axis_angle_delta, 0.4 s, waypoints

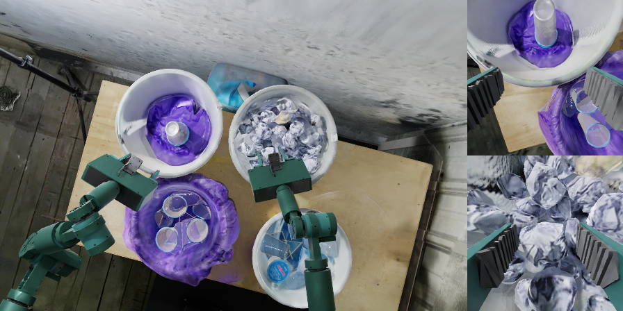R 699 -41 240, 53 30 -79, 50 -87 0, 54. L 560 280 334, 34 -8 -94, -23 -97 0, 79. Camera 623 47 1384, 4 1 -100, 30 -96 0

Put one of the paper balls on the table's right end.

right position: 0.0 0.0 -0.4; rotation: -0.29 0.78 0.56 0.1; gripper: 0.0
left position: 0.1 -0.3 0.0; rotation: -0.75 0.03 0.66 0.7; gripper: 7.7
